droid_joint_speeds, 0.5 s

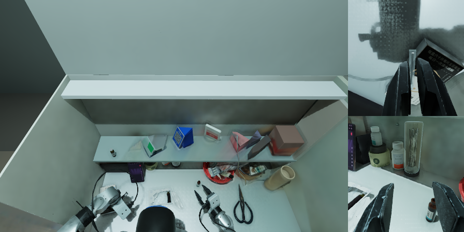R joints 33 -44 -19 -43 49 5 23, 232 -170 129, 84 53 -9, 53 -85 0, 39. L joints -114 108 -113 -37 1 -5 -77, 187 229 62, 6 8 -100, -74 68 1, 5. Camera -44 -37 990, 65 -1 -76, -1 -100 1

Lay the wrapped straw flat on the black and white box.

[0.00, 0.00, 0.00, 0.00, 0.00, 0.00, 0.00, 0.51, 0.09, 0.12, -0.09, 0.23, 0.11, -0.18, 0.15, 1.00]
